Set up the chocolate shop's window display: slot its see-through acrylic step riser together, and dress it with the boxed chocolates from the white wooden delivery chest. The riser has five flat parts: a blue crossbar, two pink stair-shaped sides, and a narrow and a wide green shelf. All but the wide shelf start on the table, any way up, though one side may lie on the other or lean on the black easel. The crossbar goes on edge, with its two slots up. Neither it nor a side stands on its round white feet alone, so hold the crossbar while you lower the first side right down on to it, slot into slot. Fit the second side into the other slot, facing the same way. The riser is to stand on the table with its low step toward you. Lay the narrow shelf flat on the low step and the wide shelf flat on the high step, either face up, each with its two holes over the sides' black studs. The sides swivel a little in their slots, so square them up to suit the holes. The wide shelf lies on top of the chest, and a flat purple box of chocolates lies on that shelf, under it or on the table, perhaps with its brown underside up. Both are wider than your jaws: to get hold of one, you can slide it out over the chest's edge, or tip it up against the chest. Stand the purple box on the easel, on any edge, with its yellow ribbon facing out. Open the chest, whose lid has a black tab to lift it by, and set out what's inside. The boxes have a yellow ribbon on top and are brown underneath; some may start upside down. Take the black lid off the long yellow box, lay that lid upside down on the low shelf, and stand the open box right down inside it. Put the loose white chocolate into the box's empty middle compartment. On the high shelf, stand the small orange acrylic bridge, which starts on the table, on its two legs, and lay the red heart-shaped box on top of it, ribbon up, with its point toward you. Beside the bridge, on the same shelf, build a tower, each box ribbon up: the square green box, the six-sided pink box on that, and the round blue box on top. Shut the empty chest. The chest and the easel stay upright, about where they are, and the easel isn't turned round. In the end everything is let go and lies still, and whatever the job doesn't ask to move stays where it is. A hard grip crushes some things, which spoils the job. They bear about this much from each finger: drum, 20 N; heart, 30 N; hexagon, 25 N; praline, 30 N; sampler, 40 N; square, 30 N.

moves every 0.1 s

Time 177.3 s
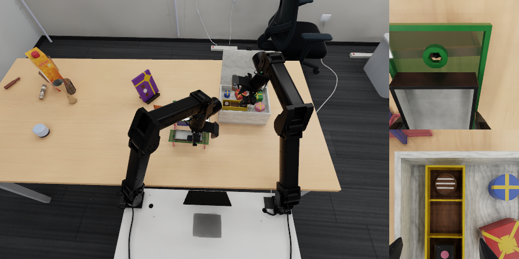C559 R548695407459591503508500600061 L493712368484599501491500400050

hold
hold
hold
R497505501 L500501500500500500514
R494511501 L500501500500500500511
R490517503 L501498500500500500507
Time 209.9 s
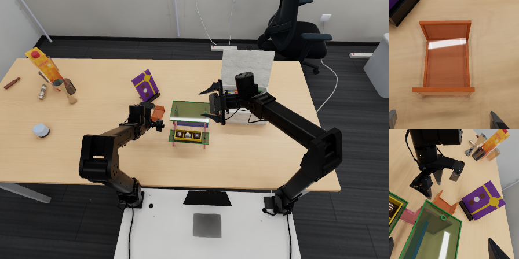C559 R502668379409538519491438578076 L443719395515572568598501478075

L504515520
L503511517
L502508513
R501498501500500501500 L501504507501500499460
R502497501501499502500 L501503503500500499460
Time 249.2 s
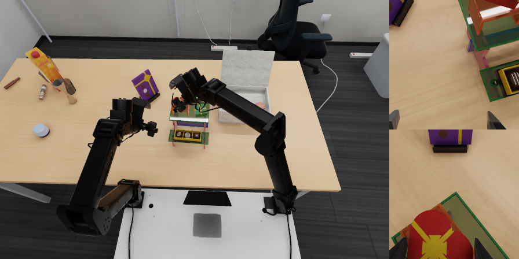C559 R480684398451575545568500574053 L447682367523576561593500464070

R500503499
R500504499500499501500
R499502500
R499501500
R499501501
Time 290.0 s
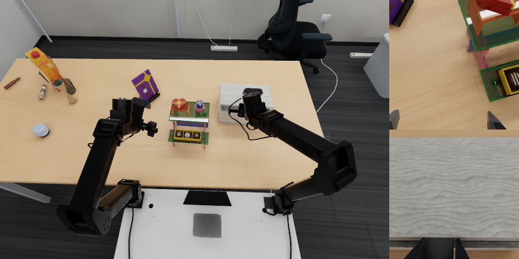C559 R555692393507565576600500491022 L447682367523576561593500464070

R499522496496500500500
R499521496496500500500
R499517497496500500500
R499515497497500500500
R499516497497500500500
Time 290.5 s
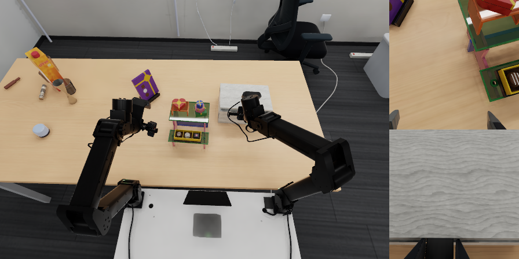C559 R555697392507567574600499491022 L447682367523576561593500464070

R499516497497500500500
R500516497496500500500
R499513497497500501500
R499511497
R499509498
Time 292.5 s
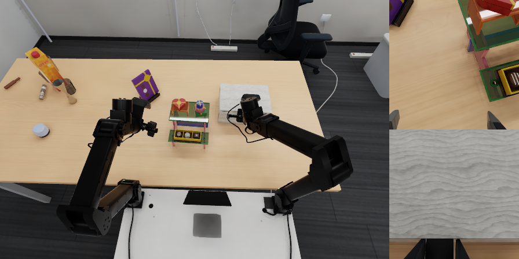C559 R555701392507569572600500491025 L447682367523576561593500464070

R500501499499500499518
R500499501501499499512
R500495504
R500495504
R500495503
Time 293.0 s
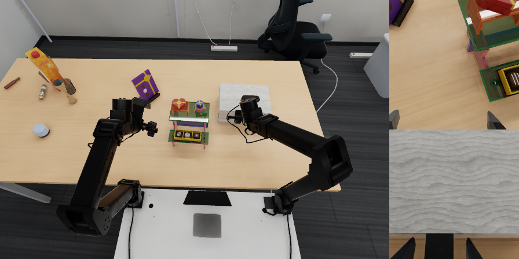C559 R555702391507570571600499491040 L447682367523576561593500464070

R500496502
R500497502
R500498501
hold
R500498499
R500494495
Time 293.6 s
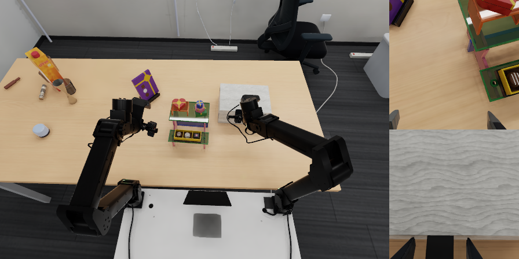C559 R555701391506569572600499492040 L447682367523576561593500464070

R499491490
R500483482
R501477477
R506474475498500500500
R510476474497499499500
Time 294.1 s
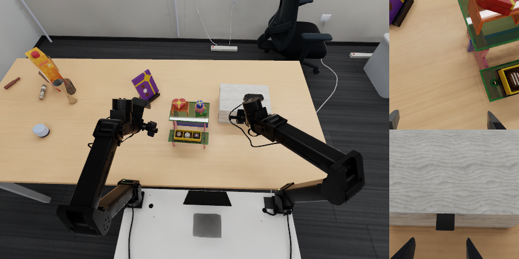C559 R555690383505568573600500493040 L447682367523576561593500464070

R517486474496496499500
R520494475495494499500
R522500476495492498500
R522502477494491498500
R521501477495491498500
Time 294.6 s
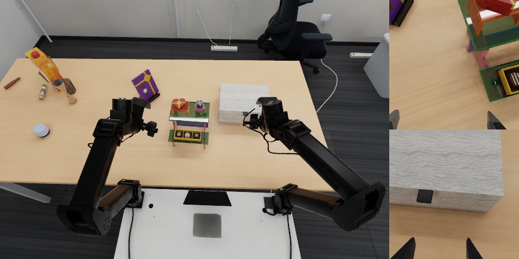C559 R565684373499571571600500501040 L447682367523576561593500464070

R521501477495491498500
R520501477494490498500
R519501478494490499500
R511503484495492499500
R508502486496493500500
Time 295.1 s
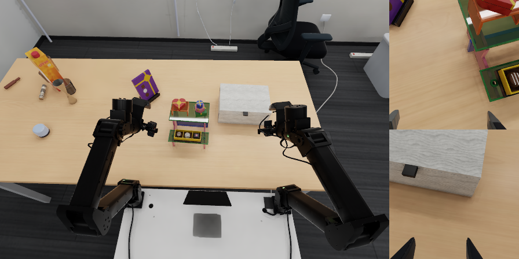C559 R574682364493574567599499512040 L447682367523576561593500464070

R508502487497494500500
R508500487497494500500
R506501489497494500500
R502502493497496500500
R501502494498497501500
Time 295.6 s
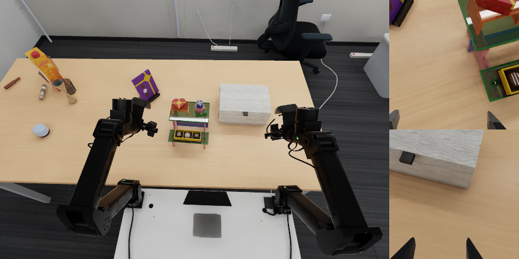C559 R578682360490575565599499517040 L447682367523576561593500464070

R502501494498497501500
R503501493498496501500
R502501493497496501500
R502501493497496501500
R501501494498497501500
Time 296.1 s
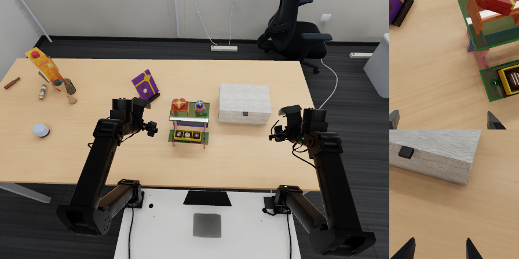C559 R581681358488576564598499520040 L447682367523576561593500464070

R498502496498498501500
R497502498
R497502498
R497503498
R497502498
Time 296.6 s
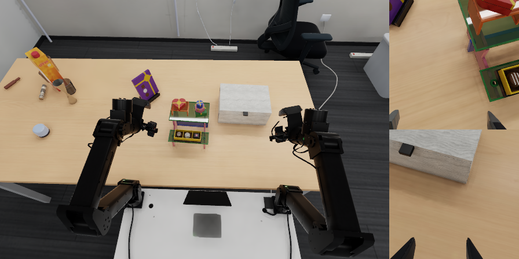C559 R581681358488576564598499520040 L447682367523576561593500464070

R498502499
R498501499
hold
hold
hold
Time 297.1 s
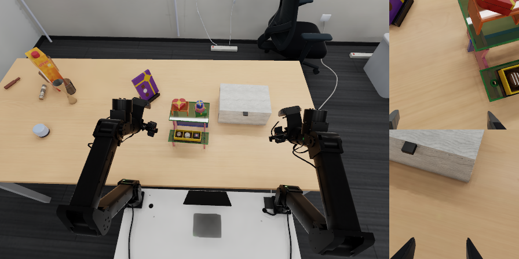C559 R580681357486577563598500521040 L447682367523576561593500464070

hold
hold
hold
hold
hold
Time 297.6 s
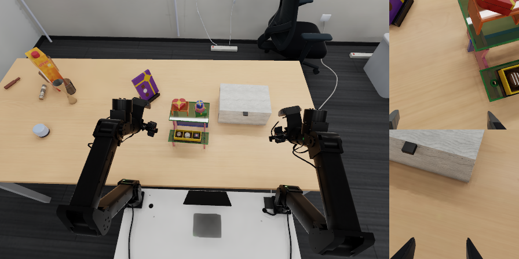C559 R580681357486577563598500521040 L447682367523576561593500464070

hold
hold
hold
hold
hold
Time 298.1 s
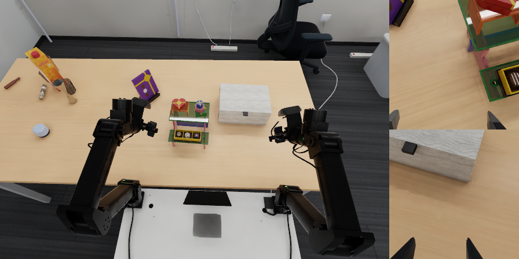C559 R580681357486577563598500521040 L447682367523576561593500464070

done
